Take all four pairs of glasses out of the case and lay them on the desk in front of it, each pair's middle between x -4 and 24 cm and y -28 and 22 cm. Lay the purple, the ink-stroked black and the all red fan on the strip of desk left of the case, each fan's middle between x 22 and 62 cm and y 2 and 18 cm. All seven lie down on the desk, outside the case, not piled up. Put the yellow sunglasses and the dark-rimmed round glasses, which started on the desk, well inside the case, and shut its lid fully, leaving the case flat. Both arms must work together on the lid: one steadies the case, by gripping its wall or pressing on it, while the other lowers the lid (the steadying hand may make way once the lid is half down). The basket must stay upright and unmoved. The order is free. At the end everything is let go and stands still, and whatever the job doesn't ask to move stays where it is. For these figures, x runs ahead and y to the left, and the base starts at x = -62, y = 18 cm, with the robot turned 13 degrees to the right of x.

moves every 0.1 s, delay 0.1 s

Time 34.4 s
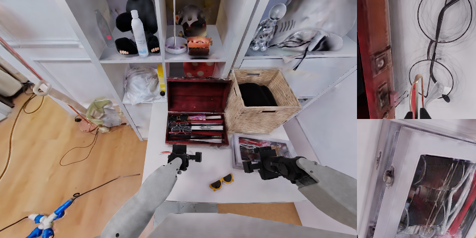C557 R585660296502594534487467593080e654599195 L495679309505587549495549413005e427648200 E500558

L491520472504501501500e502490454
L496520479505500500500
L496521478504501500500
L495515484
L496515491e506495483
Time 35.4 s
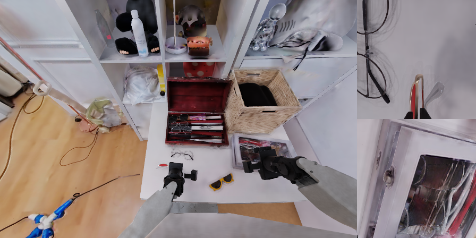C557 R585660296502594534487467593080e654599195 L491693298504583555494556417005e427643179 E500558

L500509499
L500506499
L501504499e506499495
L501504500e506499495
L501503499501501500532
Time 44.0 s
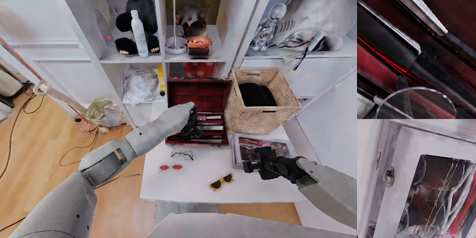C557 R585660296502594534487467593080e654599195 L509691352500600500421500438051e429626279 E500558

hold
hold
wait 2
L500497494
L500495488
L498488481
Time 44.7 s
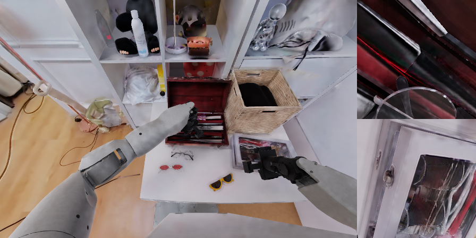C557 R585660296502594534487467593080e654599195 L509690350500600500421500439051e427626279 E500558

L497483478
L497477481e479489502
L497474485e479485507
L490475482
L485477480503500500500
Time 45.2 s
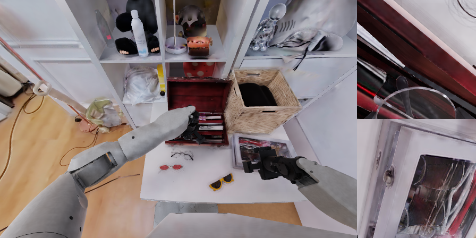C557 R585660296502594534487467593080e654599195 L508681339500600499421500439051e419624277 E500558

L487489479
L486497475e474489495
L484500469e471487494
L482496465
L485492485
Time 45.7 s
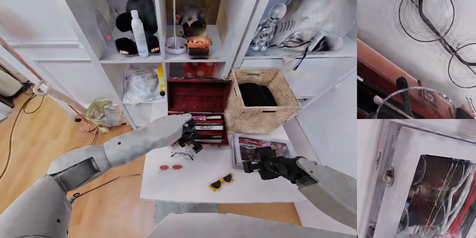C557 R585660296502594534487467593080e654599195 L501678325500600500420500439051e407621274 E500558

L487499481
L487504471e477490491
L486504462e473487488
L485502478
L486499485
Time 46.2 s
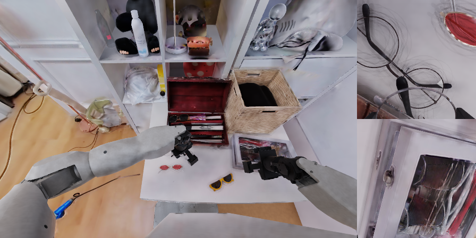C557 R585660296502594534487467593080e654599195 L495679312499600499420499439051e397617268 E500558

L487502477
L485505465e478491484
L487507474e483490491
L486504479
L487501478
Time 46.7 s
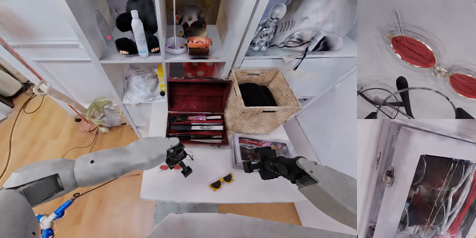C557 R585660296502594534487467593080e654599195 L489682302499600500421499439051e389614262 E500558

L485504467500501499500
L487506473
L487506475
L487504474
L485505467
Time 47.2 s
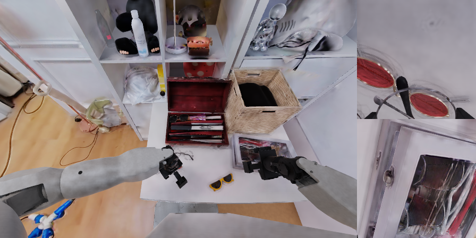C557 R585660296502594534487467593080e654599195 L484683290501600502420502440051e382612255 E500558

L486506474
L490512481
L494515488
L495517487
L495513487
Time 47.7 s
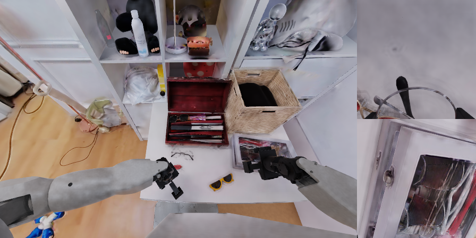C557 R585660296502594534487467593080e654599195 L480689280501600501420501440051e378611249 E500558

L496512493499500501500
L498510500
L499511501
L501507500
L502507499
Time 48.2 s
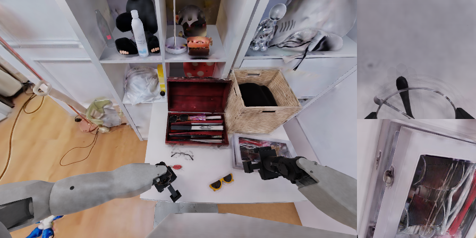C557 R585660296502594534487467593080e654599195 L477694279499600500421499439051e378612247 E500558

L502507499
L501507499
L501506498
L501505499
L501502499499501500514
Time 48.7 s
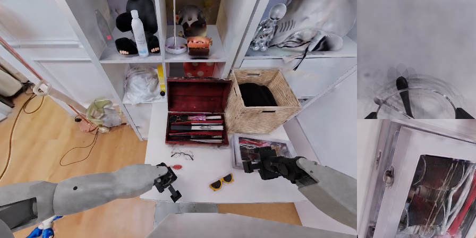C557 R585660296502594534487467593080e654599195 L478698279499600500421500439051e379613247 E500558

L501500499500501500514
L501499499500500500509
hold
hold
hold
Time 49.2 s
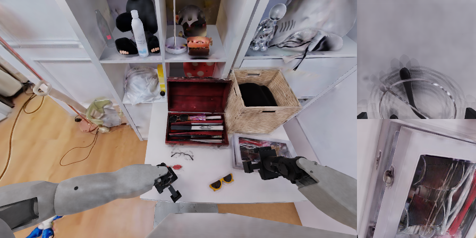C557 R585660296502594534487467593080e654599195 L478698279499600500420500439063e379613247 E500558

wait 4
L500493500
L500486500
L502471501500502500500
L503458501501503500500
L512462505502509499500
L520472504502515499500
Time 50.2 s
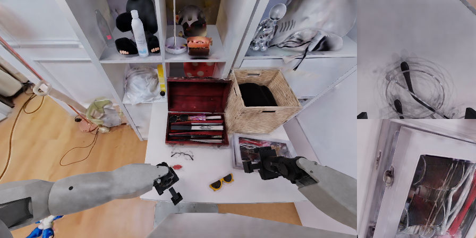C557 R585660296502594534487467593080e654599195 L480685277499600499417499444063e379612250 E500558

L525486502501519500500
L529492501501520499500
L530495502501520499500
L528496502501519500500
L527497503501519500500
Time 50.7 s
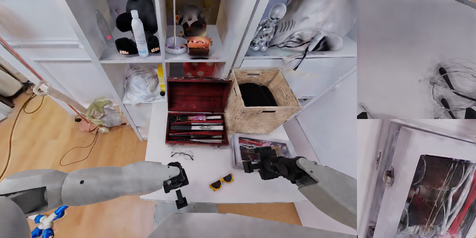C557 R585660296502594534487467593080e654599195 L493682276500600499403499476063e387615259 E500558

L528496503501519500500
L527496503501519500500
L528496503501519500500
L527496502501519500500
L528497502501519500500
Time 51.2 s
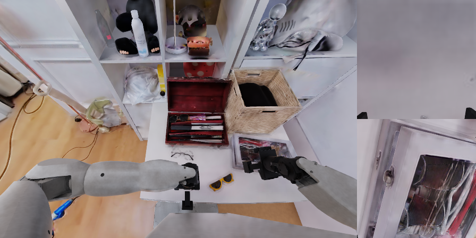C557 R585660296502594534487467593080e654599195 L506682275499600499401500510063e398618268 E500558

L528497502501519500500
L527496503501519500500
L527496502501519499500e525506512
L527496502501519500500e526507510
L527497500501518500500
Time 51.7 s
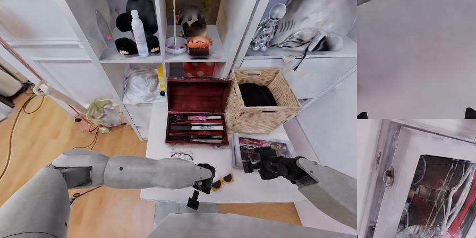C557 R585660296502594534487467593080e654599195 L519681275499600500410499543063e411620276 E500558

L528498498500519500500
L528497499500520500500
L528496504501519499500
L528495503501519499500e528497516
L527497501501519500500
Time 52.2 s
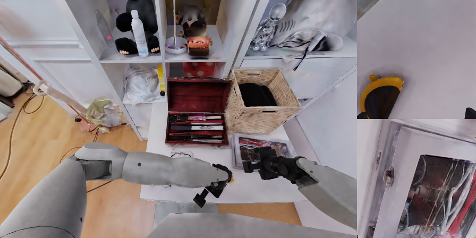C557 R585660296502594534487467593080e654599195 L532681273500600500430500571063e424621283 E500558

L528497500500519500500
L528496500500519500500
L525504502501516500500e529487520
L520511502501513500500e524490515
L512509505502509500500
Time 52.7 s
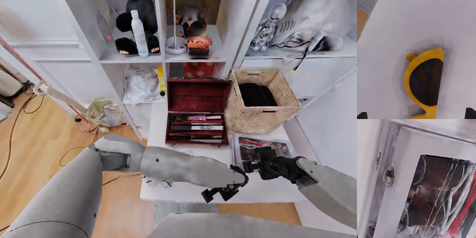C557 R585660296502594534487467593080e654599195 L544684271500600499455501589063e436620289 E500558

L507508506501503500500
L501511502
L499512502
L499510500e500498501
L499507500e500496503
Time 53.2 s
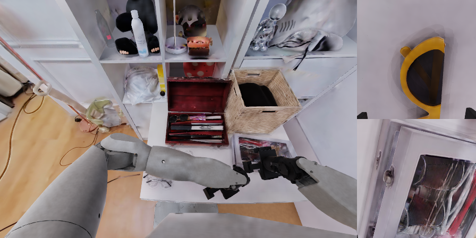C557 R585660296502594534487467593080e654599195 L545689272500600499457500590063e440620290 E500558

L499505503
L501503506
L500505504
L500506502
L500503502
